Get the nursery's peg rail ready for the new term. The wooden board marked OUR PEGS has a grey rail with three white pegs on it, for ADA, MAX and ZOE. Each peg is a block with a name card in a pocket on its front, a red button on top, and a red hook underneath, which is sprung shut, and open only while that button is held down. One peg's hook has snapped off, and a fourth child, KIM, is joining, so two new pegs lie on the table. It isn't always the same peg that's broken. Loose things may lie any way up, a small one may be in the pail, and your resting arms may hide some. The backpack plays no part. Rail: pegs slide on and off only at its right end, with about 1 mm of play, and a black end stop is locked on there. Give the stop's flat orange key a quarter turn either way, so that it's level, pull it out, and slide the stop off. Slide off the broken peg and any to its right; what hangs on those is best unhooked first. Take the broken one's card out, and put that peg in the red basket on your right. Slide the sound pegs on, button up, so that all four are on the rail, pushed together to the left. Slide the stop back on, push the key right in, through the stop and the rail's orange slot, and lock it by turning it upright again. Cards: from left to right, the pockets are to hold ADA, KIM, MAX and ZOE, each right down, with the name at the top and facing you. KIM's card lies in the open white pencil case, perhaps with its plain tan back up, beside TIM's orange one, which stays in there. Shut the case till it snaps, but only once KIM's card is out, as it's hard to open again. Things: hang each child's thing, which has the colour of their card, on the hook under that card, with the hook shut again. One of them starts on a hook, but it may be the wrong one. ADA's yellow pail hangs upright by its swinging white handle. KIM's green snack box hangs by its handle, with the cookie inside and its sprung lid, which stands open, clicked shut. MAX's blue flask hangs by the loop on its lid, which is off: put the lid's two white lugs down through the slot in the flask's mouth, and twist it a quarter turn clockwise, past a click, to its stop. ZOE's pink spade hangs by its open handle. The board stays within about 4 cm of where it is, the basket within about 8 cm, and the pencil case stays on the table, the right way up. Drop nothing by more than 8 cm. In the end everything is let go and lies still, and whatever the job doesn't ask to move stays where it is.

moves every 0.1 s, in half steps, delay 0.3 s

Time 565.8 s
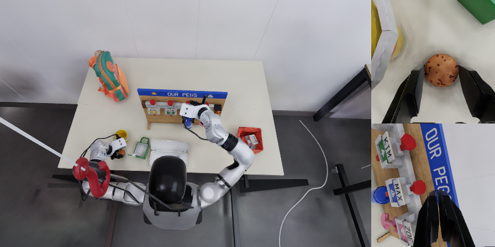C563 R505686375459548578523423560000e553679309 L413765341530594516546501411040e408708289

hold
hold
hold
L500464498
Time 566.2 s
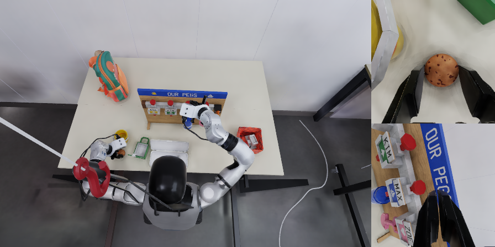C563 R505686375459548578523423560000e553679309 L413765341529594517545501411040e407708289

L502428499500502500490
L517394504500514498490
L535384509503528497490
L542390506501536496490
L544402505501542496490
